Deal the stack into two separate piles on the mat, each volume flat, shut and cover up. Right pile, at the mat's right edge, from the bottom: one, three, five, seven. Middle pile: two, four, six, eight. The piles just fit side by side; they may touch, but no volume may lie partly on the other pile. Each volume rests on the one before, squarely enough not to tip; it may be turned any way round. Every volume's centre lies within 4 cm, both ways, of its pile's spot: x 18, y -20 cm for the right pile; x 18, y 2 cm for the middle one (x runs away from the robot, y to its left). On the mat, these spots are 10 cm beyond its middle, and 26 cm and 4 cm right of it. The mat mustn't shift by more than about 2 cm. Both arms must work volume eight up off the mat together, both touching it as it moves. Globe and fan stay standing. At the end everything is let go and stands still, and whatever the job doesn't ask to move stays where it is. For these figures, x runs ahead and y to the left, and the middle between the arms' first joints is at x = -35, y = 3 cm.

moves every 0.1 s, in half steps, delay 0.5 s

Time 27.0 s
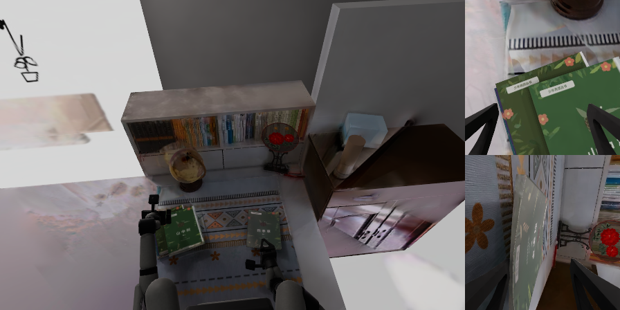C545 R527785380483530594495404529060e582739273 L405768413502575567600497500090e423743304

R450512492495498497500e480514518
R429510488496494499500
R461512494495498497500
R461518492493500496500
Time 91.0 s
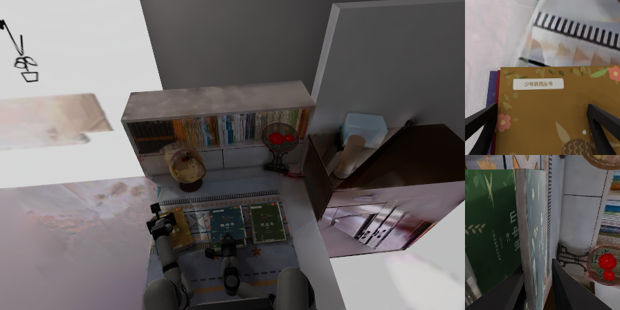C545 R487783390492537593497407537030e556749300 L402792417479573565593494536090e446747311

R511510439494500500500 L531514484
R510516427 L527514485
R514510443501502498500 L528514482
R514492459512502499500 L532512481
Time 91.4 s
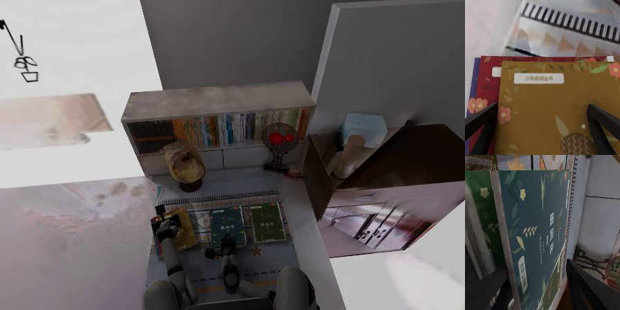C545 R488788389492553585495415553060e558748302 L409792415479573565593495536090e450750308

R490496471515496500500 L534514481
R473514476510494499500 L531514484
R450520482506488498494 L517502487e524502496
R431518481504484501494 L508490490e521500501
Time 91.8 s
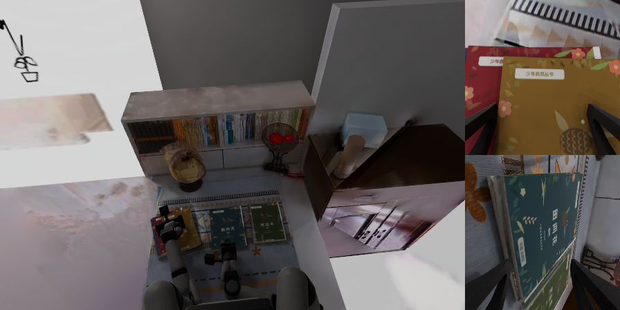C545 R488787379492554584496416553061e560747300 L413792414479573565593495536090e453751306

R441516487502488501500 L504490491
R441518487502488499500 L501480496
R434518484504486499500 L497476495
R440518485504488501500 L495476495
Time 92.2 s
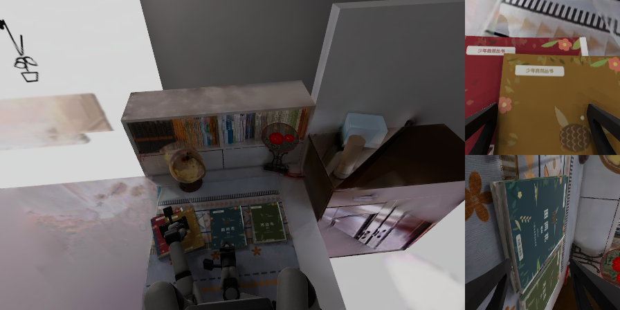C545 R483785376488545589495411544059e558749297 L417792412479573565593495536090e456752305

R442518490504488501500 L485472500499510502500
R434524492504486501500e461506508 L474464503499522502500
R457520493502490499500 L476472502501518504500
R457520495502490499500 L476472504501518502500
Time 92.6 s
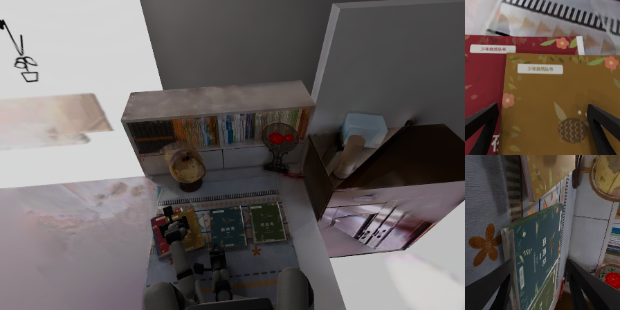C545 R470785374480541589492409540055e551751298 L418789410480574564593494536090e456752305

R457522501504490499500 L480478503498522501500
R453524502502490501500 L470474504499522504500
R478518502 L480482501501512502500
R486524502498498499500 L485488500498510501500
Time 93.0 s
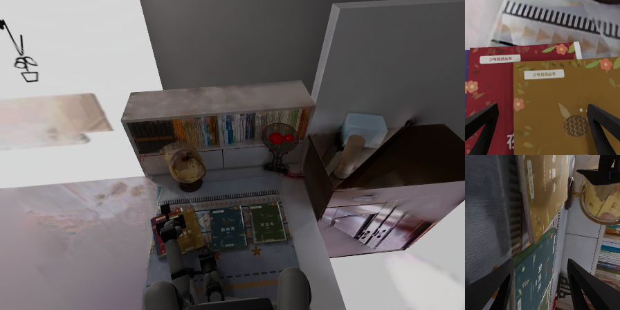C545 R458786373472536589490407535055e544752299 L414783411484574565596496527090e449752304

R483528498498496499500 L489492499498512501500
R483526498 L486484502501514502500
R487522499498498501500 L490488501501512502500
R489524499 L492492500498508501500
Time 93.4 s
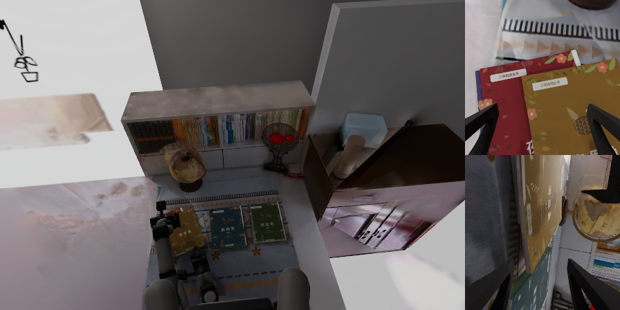C545 R449786374466532589489405530055e539753300 L410779412493574567599497515090e439750304

R495526497498498499500 L492492502500506500500
R497524497 L495494503500506500500
R497524497 L494498500498506501500
R498524499498500499500 L494496500
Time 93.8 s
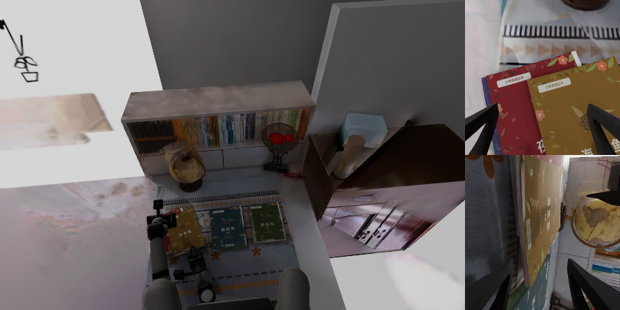C545 R445787375463530588488405528055e536753301 L408777412498575567600496507090e433749303

R495522497 L496494501501506502500
R501524496
R503522495
R507522496
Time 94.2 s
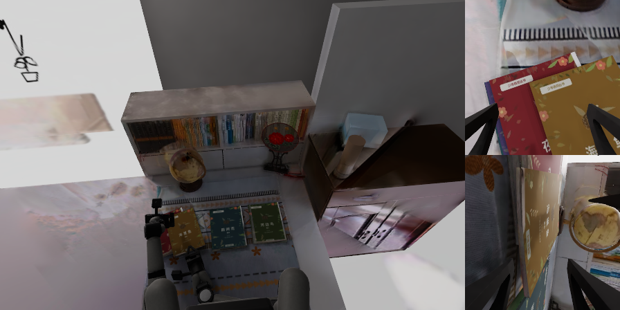C545 R443788375462529588488404527055e534753301 L407775412501575566600496503090e430747303

R507522496
R507520496
R507522496
R507516496
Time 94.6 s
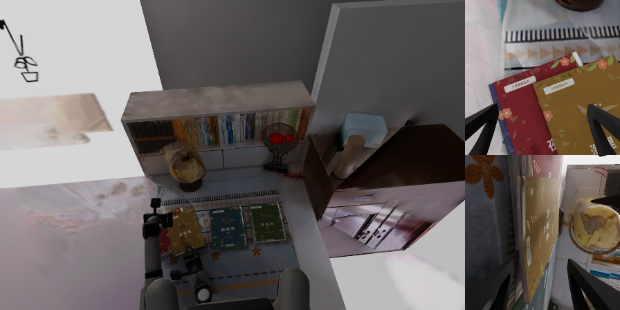C545 R441788375462529588488404526055e532753301 L406774412502575567600497501090e428746303

R503510497
R503506497
R502504499
hold
hold
